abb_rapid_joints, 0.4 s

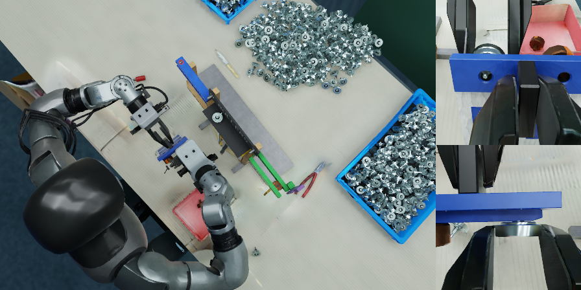R joints -54 -44 32 -30 41 56 38, 234 21 129, 8 80 -60, 99 -11 -2, 24. L joints -29 64 -16 -18 -42 17 -68, 213 61 145, -8 -92 -38, -100 9 -1, 10. Camera 201 -133 1013, 11 12 -99, 72 -69 0
T_ROB_R: MoveAbsJ [-53.7,-43.9,31.8,-30.1,41.2,55.7,38.0], vmax, fine, tool0;
T_ROB_R: g_MoveTo 23.9;
T_ROB_L: MoveAbsJ [-29.3,63.9,-16.2,-18.2,-42.3,17.4,-68.4], vmax, fine, tool0;
T_ROB_L: g_MoveTo 9.9;

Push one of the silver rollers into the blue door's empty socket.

T_ROB_R: MoveAbsJ [-53.0,-44.1,31.7,-29.9,40.3,53.0,38.5], vmax, fine, tool0;
T_ROB_R: g_MoveTo 0.0;
T_ROB_L: MoveAbsJ [-29.9,63.8,-16.2,-17.7,-42.3,17.4,-68.9], vmax, fine, tool0;
T_ROB_L: g_MoveTo 0.0;
